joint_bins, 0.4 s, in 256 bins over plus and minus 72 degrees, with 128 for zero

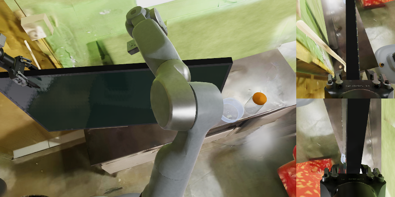R joints 85 75 -145 82 49 -19 -78, 468 -437 514, -9 -45 -89, 98 -19 0, 58. L joints 117 72 -61 -55 -79 3 84, 573 96 515, -8 -41 -91, -98 19 0, 61. Camera 4 -190 1286, 43 -12 -89, -27 -96 0

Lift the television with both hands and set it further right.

128 128 128 128 128 128 128 46 128 129 129 128 128 128 128 50
